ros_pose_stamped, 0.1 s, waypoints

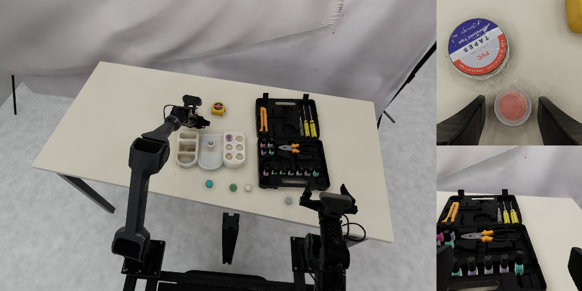R 175 -314 188, 96 -19 -23, -19 -98 2, 100. L 553 134 20, 45 -12 -88, -25 -97 0, 44. Camera -132 15 962, 51 1 -86, 0 -100 -2
right_pose: {position: {x: 0.1754, y: -0.3137, z: 0.1876}, orientation: {x: 0.781, y: -0.069, z: 0.618, w: 0.065}}
right_gripper: {position: 0.0998}
left_pose: {position: {x: 0.5529, y: 0.1343, z: 0.0200}, orientation: {x: 0.962, y: -0.123, z: 0.240, w: 0.030}}
left_gripper: {position: 0.0436}

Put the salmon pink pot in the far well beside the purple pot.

right_pose: {position: {x: 0.1754, y: -0.3137, z: 0.1876}, orientation: {x: 0.781, y: -0.068, z: 0.618, w: 0.065}}
left_pose: {position: {x: 0.5551, y: 0.1328, z: 0.0204}, orientation: {x: 0.962, y: -0.122, z: 0.241, w: 0.031}}
left_gripper: {position: 0.0349}
